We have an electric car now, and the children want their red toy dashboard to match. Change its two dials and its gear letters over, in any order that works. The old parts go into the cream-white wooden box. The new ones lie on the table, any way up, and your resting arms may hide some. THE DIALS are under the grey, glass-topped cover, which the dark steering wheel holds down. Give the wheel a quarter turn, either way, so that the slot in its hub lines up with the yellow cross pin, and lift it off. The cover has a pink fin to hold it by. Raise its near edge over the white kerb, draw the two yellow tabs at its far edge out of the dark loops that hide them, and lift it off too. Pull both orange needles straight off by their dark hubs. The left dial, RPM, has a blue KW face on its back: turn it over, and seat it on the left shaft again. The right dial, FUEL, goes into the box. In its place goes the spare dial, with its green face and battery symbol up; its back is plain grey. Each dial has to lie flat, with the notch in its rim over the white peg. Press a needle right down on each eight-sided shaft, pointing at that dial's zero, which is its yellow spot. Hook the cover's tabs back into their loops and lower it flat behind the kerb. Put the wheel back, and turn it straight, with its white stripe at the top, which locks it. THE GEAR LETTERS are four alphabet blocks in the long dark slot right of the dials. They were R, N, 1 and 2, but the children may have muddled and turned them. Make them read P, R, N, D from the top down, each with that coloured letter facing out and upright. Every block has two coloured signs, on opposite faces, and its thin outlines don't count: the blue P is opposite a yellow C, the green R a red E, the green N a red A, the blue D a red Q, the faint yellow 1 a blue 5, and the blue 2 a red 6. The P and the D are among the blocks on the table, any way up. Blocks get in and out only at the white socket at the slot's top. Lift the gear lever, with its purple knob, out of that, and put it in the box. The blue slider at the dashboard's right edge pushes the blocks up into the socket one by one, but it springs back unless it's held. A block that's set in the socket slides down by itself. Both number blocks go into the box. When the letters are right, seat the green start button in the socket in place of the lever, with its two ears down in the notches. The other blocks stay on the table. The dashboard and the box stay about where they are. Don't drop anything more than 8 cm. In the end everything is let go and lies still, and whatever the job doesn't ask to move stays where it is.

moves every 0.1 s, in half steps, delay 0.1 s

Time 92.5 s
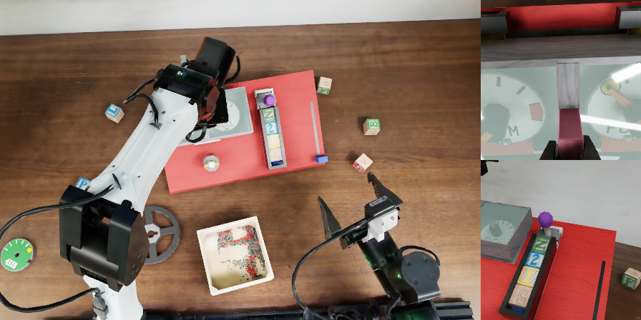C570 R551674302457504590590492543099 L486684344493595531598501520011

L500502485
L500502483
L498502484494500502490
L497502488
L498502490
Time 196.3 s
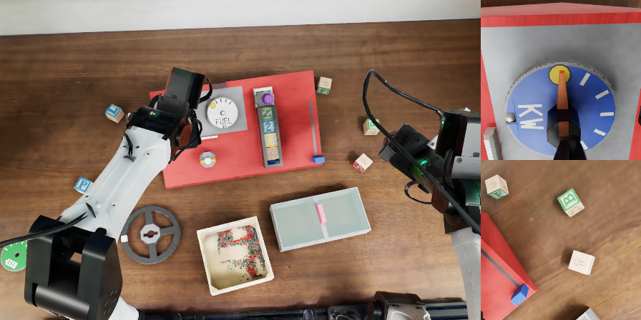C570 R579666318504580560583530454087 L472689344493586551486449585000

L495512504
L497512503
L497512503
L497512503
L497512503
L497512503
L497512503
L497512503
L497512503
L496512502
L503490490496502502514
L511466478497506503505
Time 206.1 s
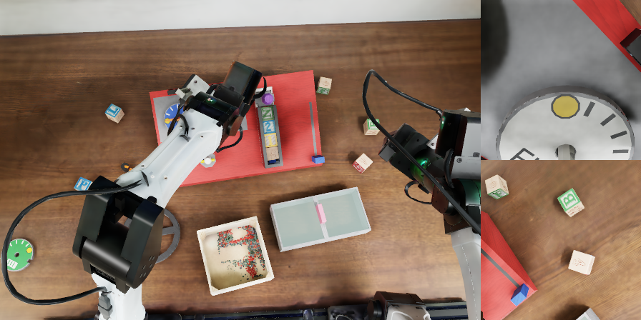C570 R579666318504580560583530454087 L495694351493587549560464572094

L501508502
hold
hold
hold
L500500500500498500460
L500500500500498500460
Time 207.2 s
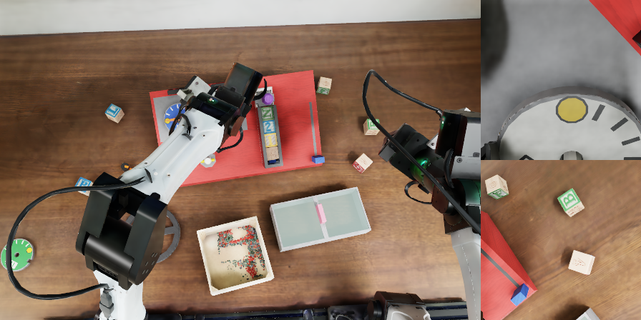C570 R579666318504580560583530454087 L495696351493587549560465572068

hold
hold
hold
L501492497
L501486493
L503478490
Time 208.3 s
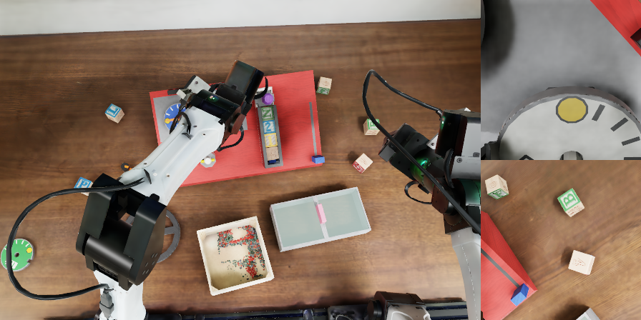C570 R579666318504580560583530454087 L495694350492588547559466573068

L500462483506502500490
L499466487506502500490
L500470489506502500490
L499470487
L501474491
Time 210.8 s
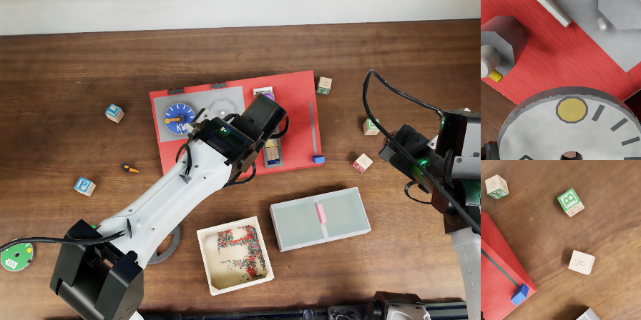C570 R579666318504580560583530454087 L503686323497593536559472576068

L515520405474494489490
L513522404473492492490
L509522406473492492490
L506524405473490492490
L503524406472490494490
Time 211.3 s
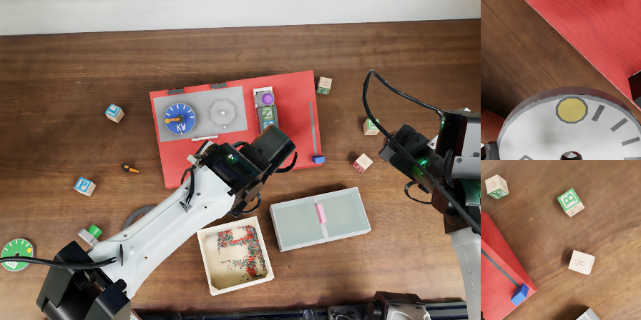C570 R579666318504580560583530454087 L505688306500597524557480579068

L500524405472490494490
L498526404471490497490
L495526407471490497490
L493526414473488498490
L491526426476488499490
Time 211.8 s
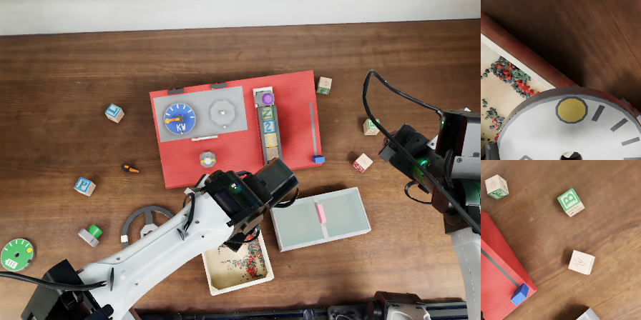C570 R579666318504580560583530454087 L505692289501599512555490583068

L491524435478490500490
L491522445478490500490
L492516460483492500490
L496518469486494502490
L495522472487496501490
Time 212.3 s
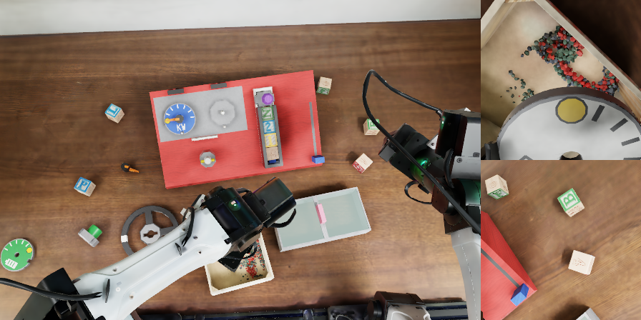C570 R579666318504580560583530454087 L503695281500600505552496585068

L496524474487496501490
L495524476487496501490
L501522480489496500490
L500524478489496500490
L500522478489496500490
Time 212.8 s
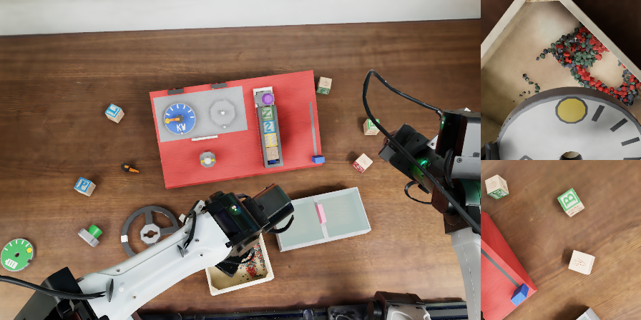C570 R579666318504580560583530454087 L502698278498600502552499586068

L499518481489496500490
L500512485491496499490
L501510487491496499490
L501510487491496499490
L501510487491496499490
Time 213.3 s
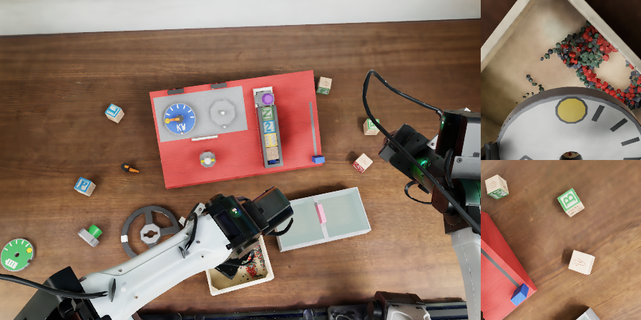C570 R579666318504580560583530454087 L502699277498600501551500586068

L502508488493498499490
L501506493
L500504496
L499504498
L500504500
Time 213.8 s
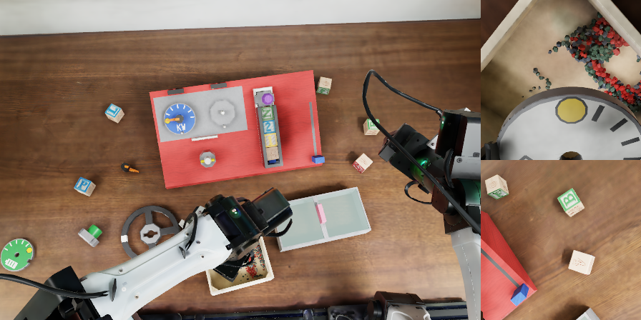C570 R579666318504580560583530454087 L502700276500600498550502586068

hold
hold
L500518500
L501532497
L500542494
L500540494
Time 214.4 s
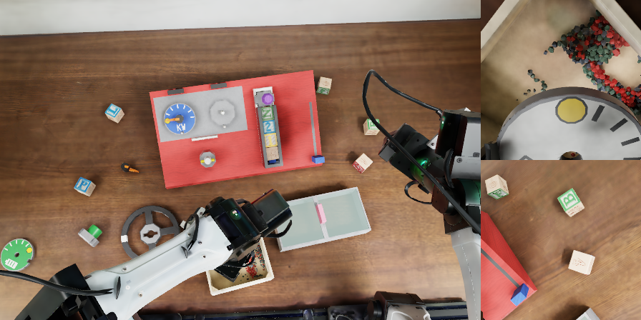C570 R579666318504580560583530454087 L503703276501600499550501587068

L498530496
L498524496
L498522496
L498520496
L498520496
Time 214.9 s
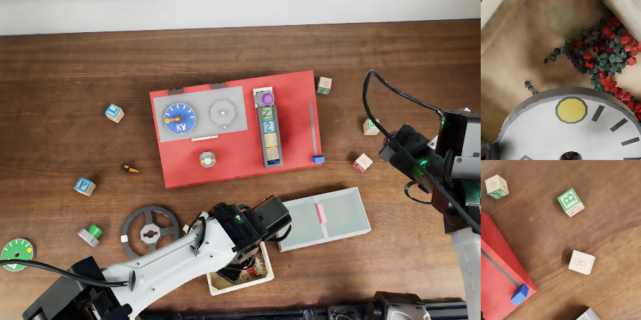C570 R579666318504580560583530454087 L503709275500600498550501587068

L499518498
L498516496
L498516496
L499512498
L499508498
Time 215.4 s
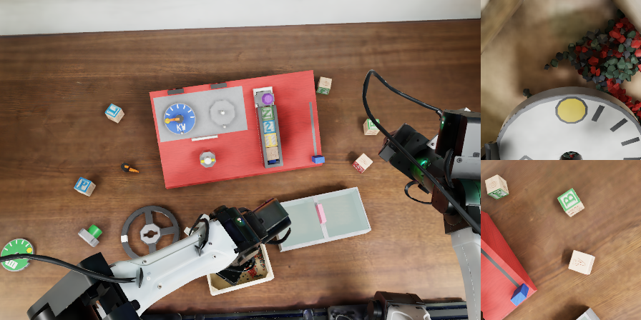C570 R579666318504580560583530454087 L503712275500600498550501587068

L499504498
hold
hold
L498502501499500503514
L498502501499500503511
L500500500501500502508
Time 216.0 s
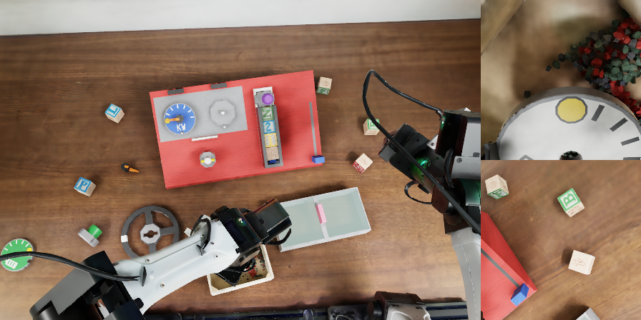C570 R579666318504580560583530454087 L503713275499600498550502587073

hold
hold
hold
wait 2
L502476504
L502454504
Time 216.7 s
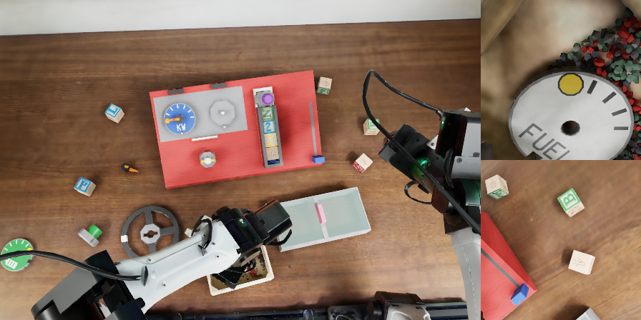C570 R579666318504580560583530454087 L503713274499600497550503587078

L507434508
L516422513507500491500
L519414514506498489500
L516410513507498491500
L499422535507498491500
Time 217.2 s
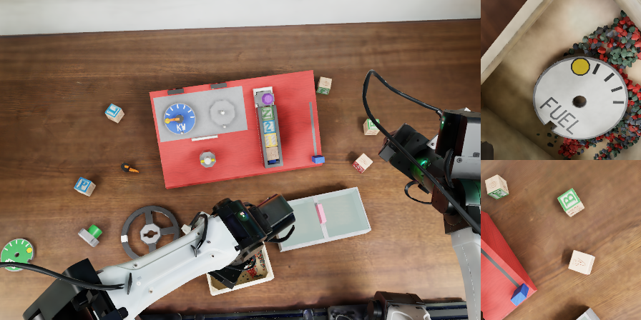C570 R579666318504580560583530454087 L502702274495600495550507586078

L481436555507496491500
L472450563505496491500
L461462568505498491500
L454472568505502491500
L445476568504502494500
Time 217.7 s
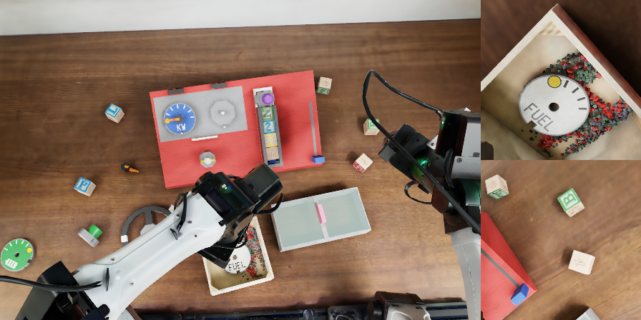C570 R579666318504580560583530454087 L497694283497600496545505589078

L461478553504504494500
L458480550505506496505
L446486552503504497505
L433488558
L450488546503504497500
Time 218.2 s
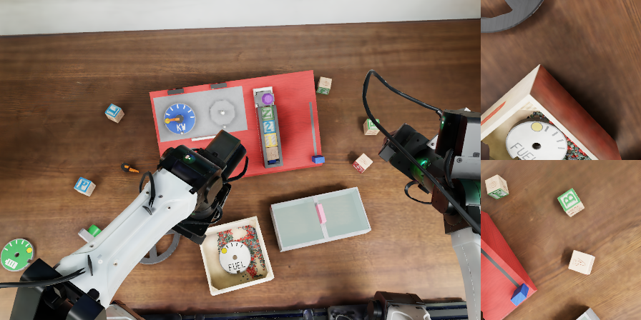C570 R579666318504580560583530454087 L485693294499600497542504591082

L448492541503504497500
L439492540
L424494546501502497500
L443494536
L443494534503504497505
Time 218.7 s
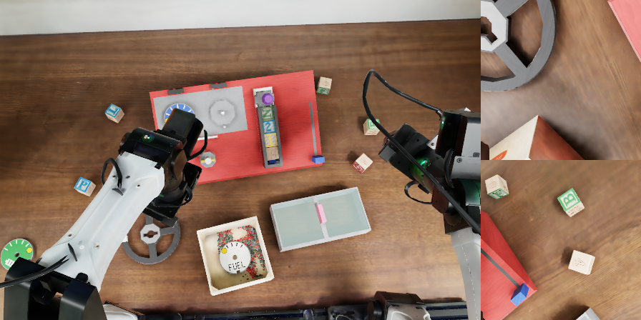C570 R579666318504580560583530454087 L472693301499600496539504592082

L434492533503504497505
L419494535504500498500
L439494529
L437494521504504498500
L427494523506504498500
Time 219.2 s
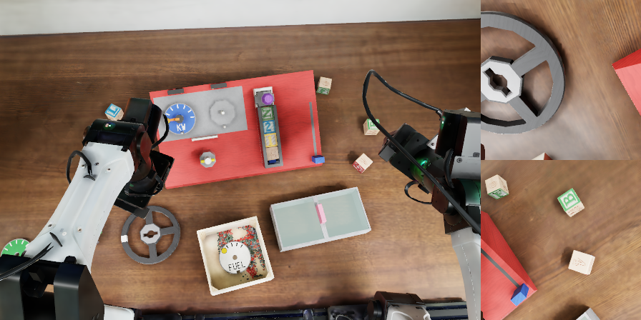C570 R579666318504580560583530454087 L459694304500600494537505593086

L413494525506502498500
L434494523506504498500
L434496518506504500500
L425496513506504500500
L411496510506502500500
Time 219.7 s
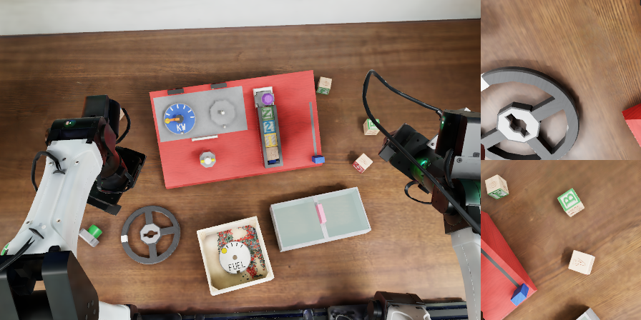C570 R579666318504580560583530454087 L445695306501600494534505594086

L431496511506504500500
L432496508506504500506
L425496502506504500506
L410498498506500500500
L429496501506504500500
